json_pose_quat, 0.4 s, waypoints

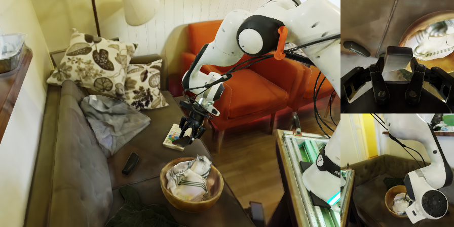R 496 -252 -82, 33 52 -79, -81 59 5, 54. Camera 408 522 678, 16 -77 -61, -98 -20 0
{"arm": {"position": [0.496, -0.252, -0.082], "rotation": [0.280, -0.421, 0.846, 0.169], "gripper": 0.054}}

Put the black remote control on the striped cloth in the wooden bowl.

{"arm": {"position": [0.442, -0.109, -0.089], "rotation": [0.282, -0.420, 0.848, 0.162], "gripper": 0.014}}
